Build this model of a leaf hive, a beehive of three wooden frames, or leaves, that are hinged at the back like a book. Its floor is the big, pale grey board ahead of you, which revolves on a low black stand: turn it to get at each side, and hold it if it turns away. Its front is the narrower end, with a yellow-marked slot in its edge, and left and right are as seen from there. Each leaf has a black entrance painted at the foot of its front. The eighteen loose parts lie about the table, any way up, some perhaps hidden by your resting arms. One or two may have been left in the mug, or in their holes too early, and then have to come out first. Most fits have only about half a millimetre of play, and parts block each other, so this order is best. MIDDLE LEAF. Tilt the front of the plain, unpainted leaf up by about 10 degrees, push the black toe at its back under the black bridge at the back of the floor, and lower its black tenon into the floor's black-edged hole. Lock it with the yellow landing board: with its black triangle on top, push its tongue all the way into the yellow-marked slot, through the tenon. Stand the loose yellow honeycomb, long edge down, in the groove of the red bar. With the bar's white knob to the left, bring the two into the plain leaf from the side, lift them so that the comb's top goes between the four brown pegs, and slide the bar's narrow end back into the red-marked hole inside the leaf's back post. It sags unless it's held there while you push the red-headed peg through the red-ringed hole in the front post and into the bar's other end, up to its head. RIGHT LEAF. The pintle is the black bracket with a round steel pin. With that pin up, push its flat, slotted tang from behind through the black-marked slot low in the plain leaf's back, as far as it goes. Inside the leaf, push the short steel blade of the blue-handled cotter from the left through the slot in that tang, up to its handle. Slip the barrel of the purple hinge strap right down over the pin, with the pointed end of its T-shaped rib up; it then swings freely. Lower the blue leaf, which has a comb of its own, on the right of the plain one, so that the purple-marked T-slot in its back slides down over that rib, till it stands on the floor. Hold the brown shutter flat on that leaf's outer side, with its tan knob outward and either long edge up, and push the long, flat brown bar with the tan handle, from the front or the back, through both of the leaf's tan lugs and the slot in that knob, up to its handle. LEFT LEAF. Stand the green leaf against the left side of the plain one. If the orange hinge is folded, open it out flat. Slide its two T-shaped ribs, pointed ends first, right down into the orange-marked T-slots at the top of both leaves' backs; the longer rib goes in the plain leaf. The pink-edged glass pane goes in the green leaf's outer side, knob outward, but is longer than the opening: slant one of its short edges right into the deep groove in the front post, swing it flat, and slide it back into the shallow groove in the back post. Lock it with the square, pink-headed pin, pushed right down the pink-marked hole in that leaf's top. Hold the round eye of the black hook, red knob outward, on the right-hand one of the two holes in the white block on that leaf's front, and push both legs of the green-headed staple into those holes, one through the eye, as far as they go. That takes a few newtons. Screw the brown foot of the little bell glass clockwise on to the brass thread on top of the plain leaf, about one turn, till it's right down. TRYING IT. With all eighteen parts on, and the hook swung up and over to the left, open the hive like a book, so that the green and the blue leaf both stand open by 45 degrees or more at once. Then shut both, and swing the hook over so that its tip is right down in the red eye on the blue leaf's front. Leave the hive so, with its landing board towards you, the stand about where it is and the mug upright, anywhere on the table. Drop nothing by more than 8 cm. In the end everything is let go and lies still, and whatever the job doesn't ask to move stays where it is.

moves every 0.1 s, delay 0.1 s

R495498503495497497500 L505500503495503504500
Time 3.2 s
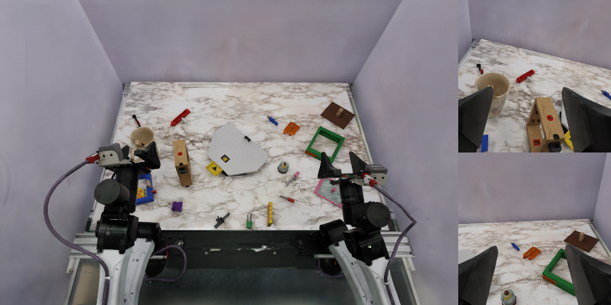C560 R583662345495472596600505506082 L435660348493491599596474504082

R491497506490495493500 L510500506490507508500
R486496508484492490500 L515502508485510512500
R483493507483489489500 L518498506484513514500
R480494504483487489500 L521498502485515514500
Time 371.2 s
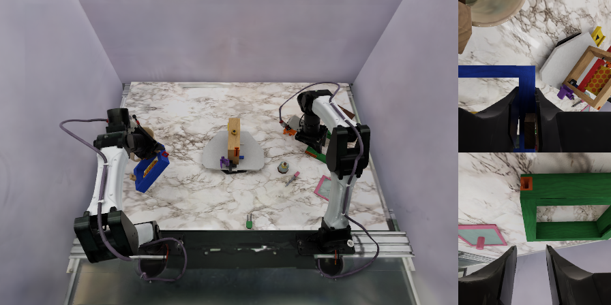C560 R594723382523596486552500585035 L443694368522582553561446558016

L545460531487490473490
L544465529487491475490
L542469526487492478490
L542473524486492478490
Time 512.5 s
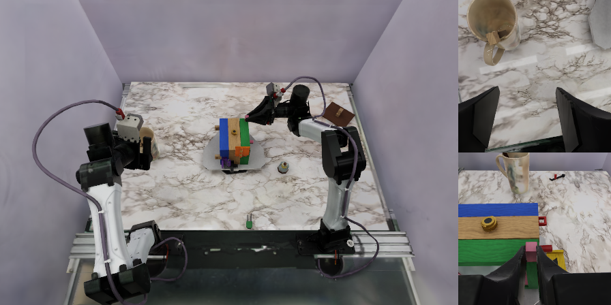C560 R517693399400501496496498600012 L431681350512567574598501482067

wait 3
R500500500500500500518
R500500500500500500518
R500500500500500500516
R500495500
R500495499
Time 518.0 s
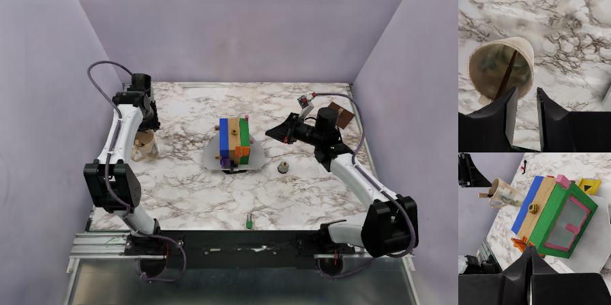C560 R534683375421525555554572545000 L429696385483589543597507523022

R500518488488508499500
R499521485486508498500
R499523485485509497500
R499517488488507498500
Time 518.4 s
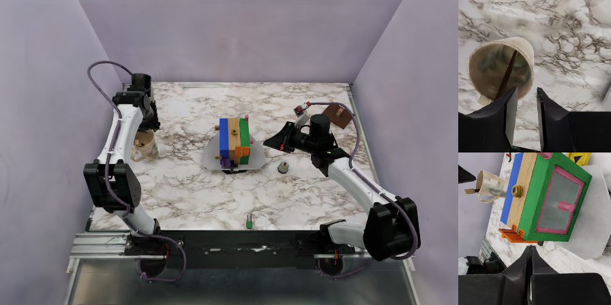C560 R533693370425538554559576528000 L429696385483589543597507523022

R499521486486508497500
R501523486485509496500
R501518489488508497500
R501521486487508496500
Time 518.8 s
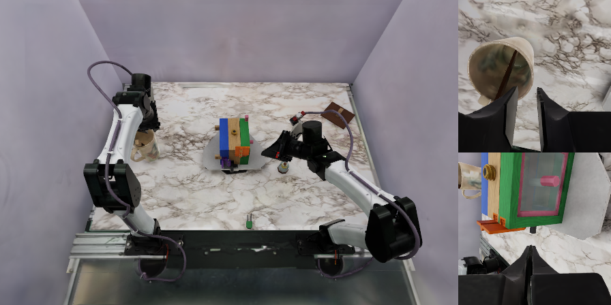C560 R532703364430551550564576512000 L429696385483589543597507523022

R503524484486509495500
R502519487488507496500
R504523483486508494500
R505525483486509492500
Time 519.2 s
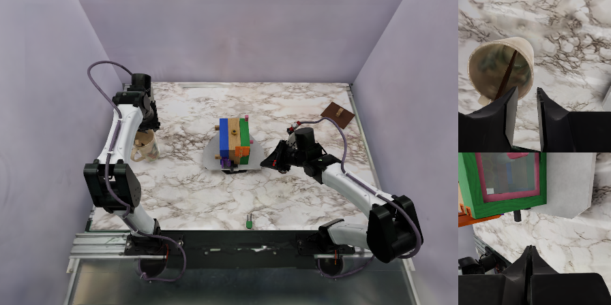C560 R533710358436563545569572498000 L429696385483589543597507523022

R504522485488508493500
R503525485485508492500
R502525487483509491500
R500524488484509491500
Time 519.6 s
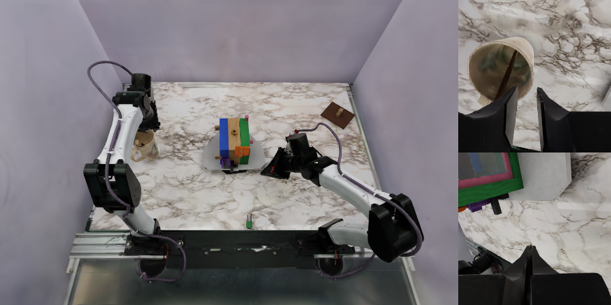C560 R533719352445575537575564484000 L429696385483589543597507523022

R499519490486509491500
R496506501491508495500
R491498510494507497500
R481492522495507500500
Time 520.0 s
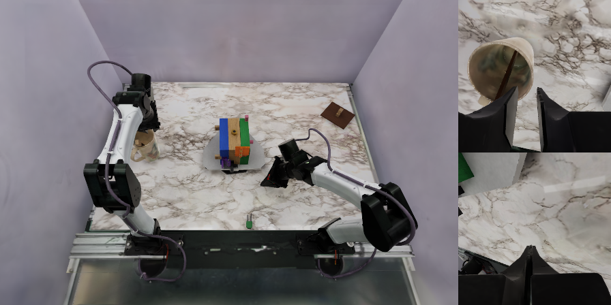C560 R534728346455585526580552470000 L429696385483588543597507523022

R473490527495506501500
R473490526496505502500
R479496522497505502500
R486500517499504503500
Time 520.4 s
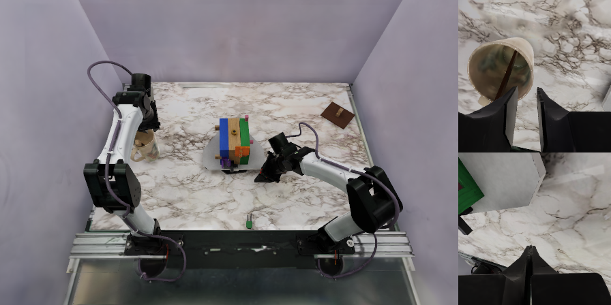C560 R527729351457588521580548464000 L429696385483588543597507523022

R489501515500504503500
R490499516502503503500
R489496517504502504500
R489495518505502505500
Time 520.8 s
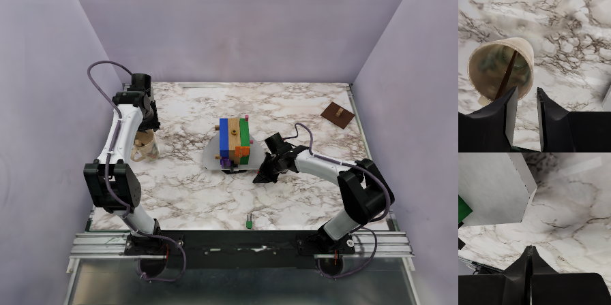C560 R527733351459590517580544460000 L429696385483588543597507523022

R490495518506502505500
R490497518506502505500
R491498516505502505500
R493497514504502504500
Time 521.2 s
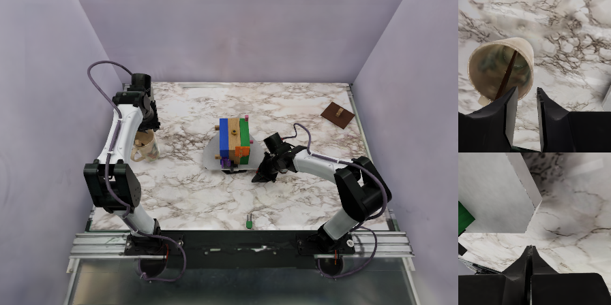C560 R526734353458589519580546461000 L429696385483588543597507523022

R494496511504502504500
R495494510503502503500
R495494510503502503500
R496494509503502503500
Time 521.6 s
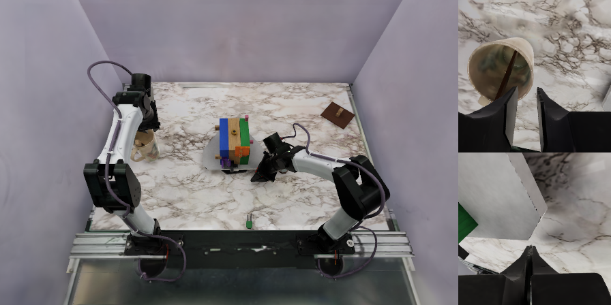C560 R526735354458588520580547462000 L429696385483588543597507523022

R496494509503502503500
R496495508503501503500
R497495506502501502500
R498496504
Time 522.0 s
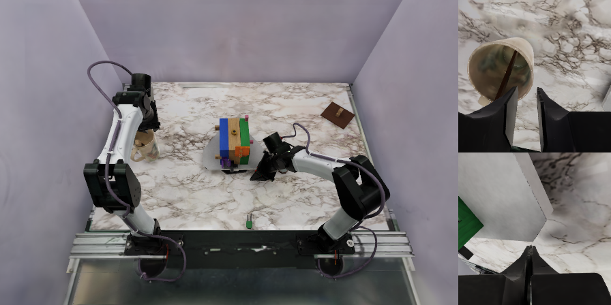C560 R525734355456587522578549462000 L429696385483588543597507523022

R499497503
R499497502
R499497502
R499497502
R499497502
R499498502
R499498502
R499498502
R499498501
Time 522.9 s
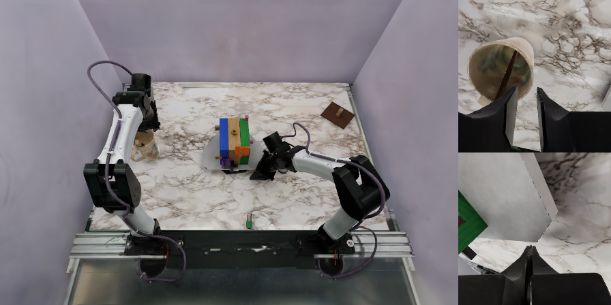C560 R524734355456587522578549462000 L429696385483588544597507523022

hold
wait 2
R500501506
R500502513
R509502521
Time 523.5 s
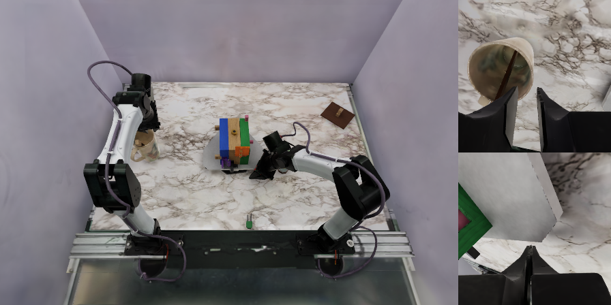C560 R524733357455586523577550462000 L429696385483588544597507523022

R518504524
R526505526
R530505535502499497500
R528505541503499497500
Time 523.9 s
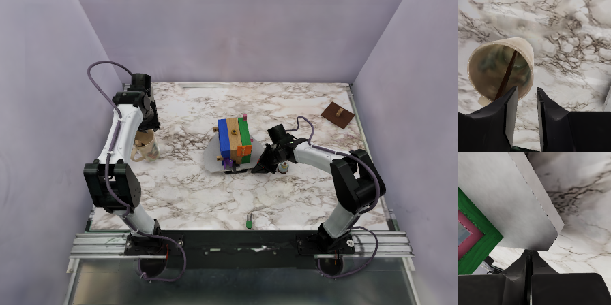C560 R528732364453586520576551459000 L429696385483588544597507523022

R525505544504499496500
R518504545503498497500
R514504544503498497500
R508503544503497498500
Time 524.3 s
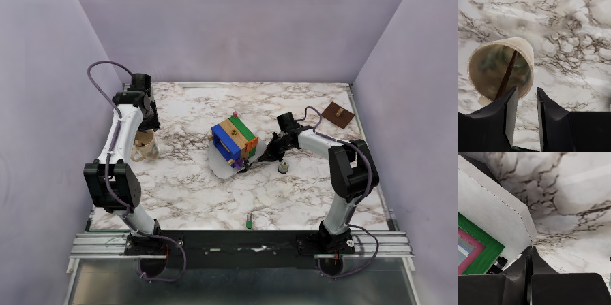C560 R535733379455587522576550459000 L429696385483588544597507523022

R504501543502497498500
R500499541502497499500
R497498537502497500500
R496498528502497501500
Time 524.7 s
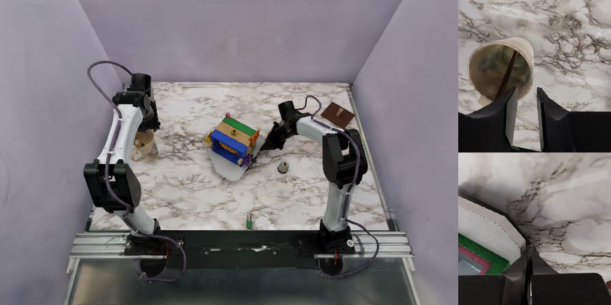C560 R537734392457587522577549459000 L429696385483588544597507523022

R494498521
R492498517
R491497516
R492497512
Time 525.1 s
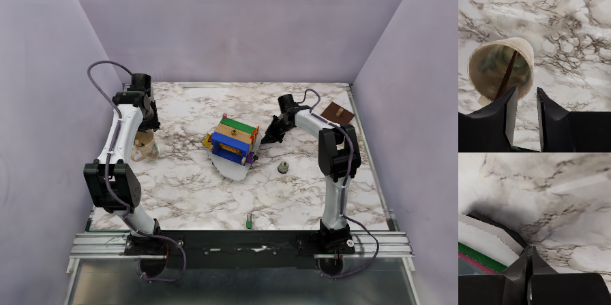C560 R537734399457588522578548460000 L429696385483588544597507523022

R491497510
R490497508
R489497510
R488497510
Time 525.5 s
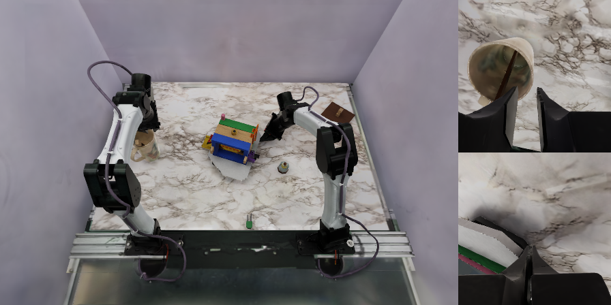C560 R536734401457588522578548460000 L429696385483588544597507523022

R488497510
R489497506
R489497503
R490498500
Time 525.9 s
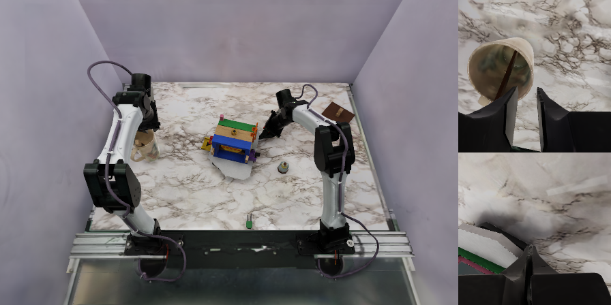C560 R536734404457587522578549460000 L429696385483588544597507523022

R490498500
R490498500
R490498500
R490498500
R491498500
R492498499
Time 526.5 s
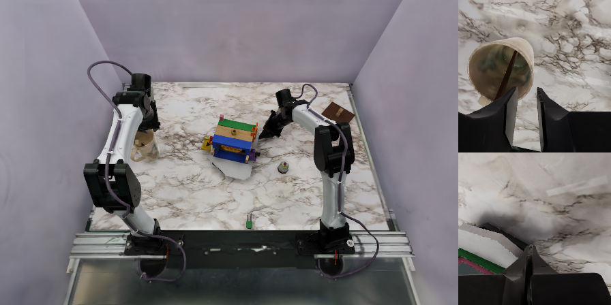C560 R535734404457587522578549460000 L429696385483588544597507523022

R492498499
R493498498
R493498498
R495498498
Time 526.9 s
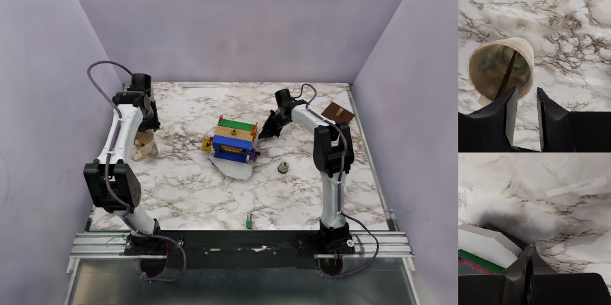C560 R534734404457587523578549461000 L429696385483588544597507523022

R496498499
R497499499
R498499498
R498499499
R496499499 L500505501
R494499499 L500509503
R501496499 L500513504
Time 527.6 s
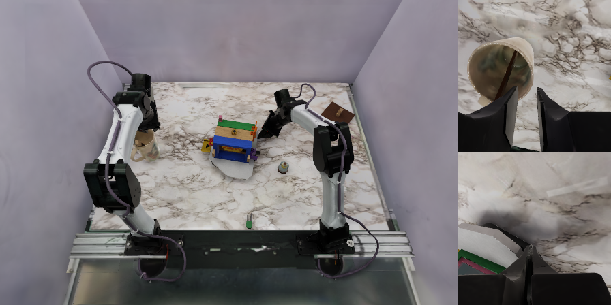C560 R534734404457587523578549461000 L429696385483588544597507523022

R508493498500500500500 L500517504
R510482498 L500518504
R511471498 L500518504
R512466499 L500518503
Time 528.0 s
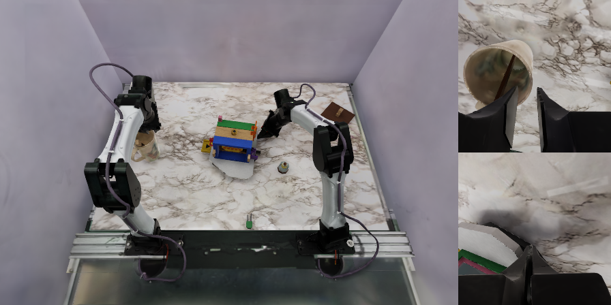C560 R534734404456587522578549461000 L429699386483588544597507523022

R513463501502501499500 L500519502
R518470507505502498500 L500519501
R524478510506504496500 L500518501
R537484519510506492530 L500517502
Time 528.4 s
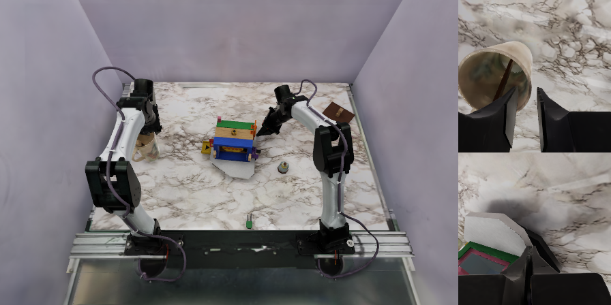C560 R533728404454586521578551463000 L429703386483588544597507523022

R550489529514508488530 L500516502
R555492532515509486525 L500514502
R565493536517511483500 L500511501
R571494536517512480500 L500509501
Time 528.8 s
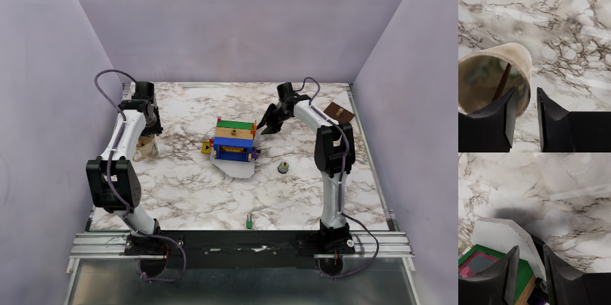C560 R537727410456585530578553465030 L429705387483588545597507523022

R572495535517512479500 L500508500
R575496532516513478500 L500508499
R578497530516514477500 L500509498
R580497528515514477500 L500508498
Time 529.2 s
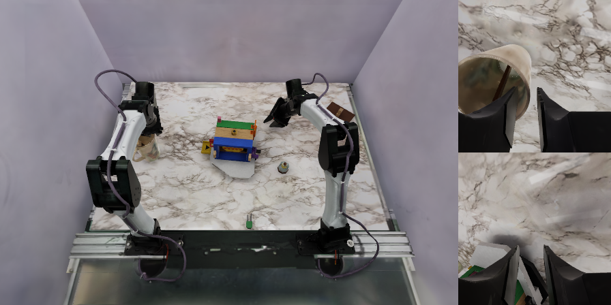C560 R547727420466583544580550467030 L429705387483588545597506523022

R582494526514515476500 L500506499
R583492526514515476500 L500503501
R570492517511513479500 L500503501
R571492515510514479500 L500503500
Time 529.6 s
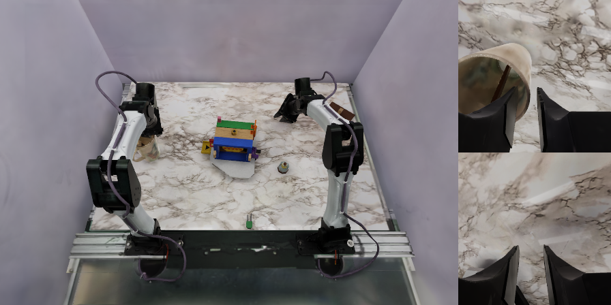C560 R560727428479580556583545467030 L429706386483588544597507523022

R574490513510514479500 L500503500
R581488514511516477500 L500503500
R574489510509515480500 L500503500
R576487509509516479500 L500503500
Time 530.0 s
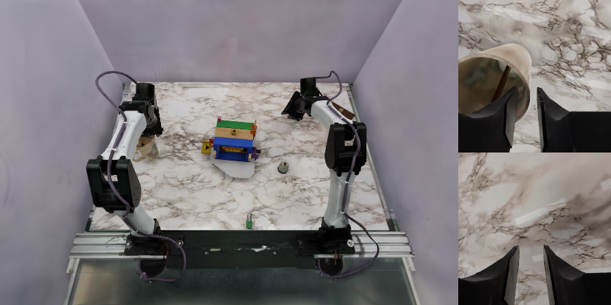C560 R570727432490577563585540466030 L429706387483588544597507523022

R577485508509517479500
R583484507509518477500
R574485503507516480500
R577483502507517479500
